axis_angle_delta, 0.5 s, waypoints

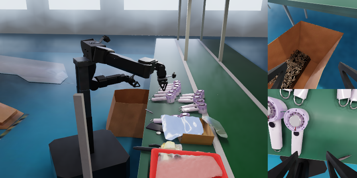R 528 -369 134, 14 -5 -99, -39 -92 -1, 54. L 611 268 -39, 84 8 -53, 2 -99 -12, 99. Base. Camera -429 -1903 784, 39 85 -34, 91 -42 0

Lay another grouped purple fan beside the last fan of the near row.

right position: -0.2 -0.1 0.0; gripper: 5.5
left position: 0.0 0.0 0.0
